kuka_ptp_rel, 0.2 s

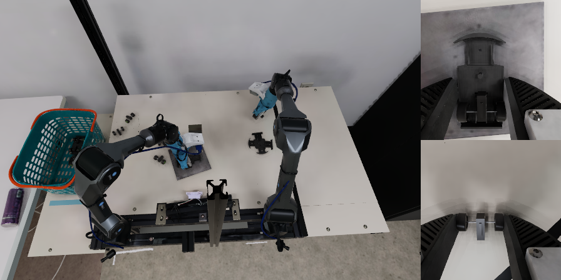R joints -9 127 -105 9 65 -52, 478 -312 168, 15 12 -98, 66 -75 1, 50. L joints -39 104 -66 -11 48 47, 263 31 164, 4 -21 -98, -98 -20 0, 49. Camera -172 -49 1061, 50 -2 -86, -5 -100 -1

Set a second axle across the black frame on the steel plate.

R: PTP_REL {A1 -0.09, A2 -1.98, A3 0.29, A4 0.11, A5 0.47, A6 0.02}
R: GRIP(40.2)
L: GRIP(35.8)
